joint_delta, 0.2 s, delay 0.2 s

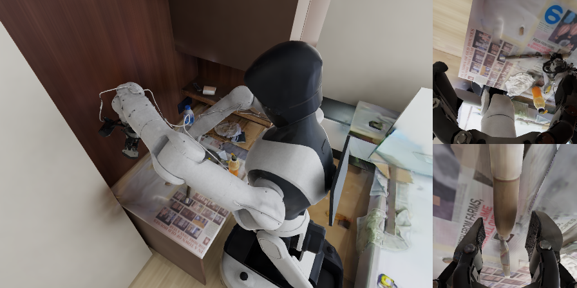R joints -164 92 129 -60 161 48 -26, 474 -47 25, 0 0 -100, -91 -42 0, 52. L joints -48 -73 46 -55 -52 43 -80, 550 207 378, 13 5 -99, 37 -93 0, 117. Camera -55 583 1099, 34 -57 -74, -86 -52 0

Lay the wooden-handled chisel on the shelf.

R506517464503507489533460 L500500500500500500500501
